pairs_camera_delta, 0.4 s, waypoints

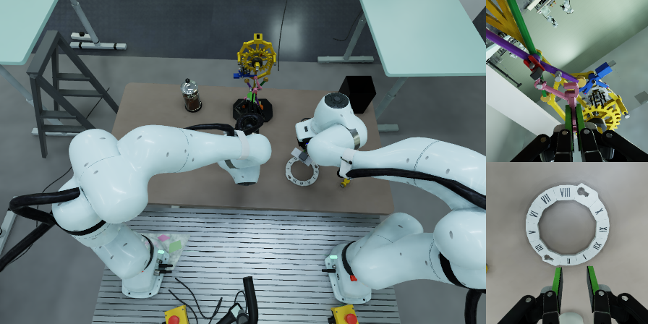R 264 -31 1099, -2 44 90, -80 -54 25, 34. L 31 -248 1039, 7 -94 34, -82 -24 -52, 7. Camera 1050, 1 -44 -90

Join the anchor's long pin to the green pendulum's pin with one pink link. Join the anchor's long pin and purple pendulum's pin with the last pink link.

R: position x=+0 y=+0 z=+0 rotation rx=+0.0 ry=+0.2 rz=+0.1 grip=-1 | L: position x=+2 y=-16 z=+7 rotation rx=+0.1 ry=-0.2 rz=+0.5 grip=-7
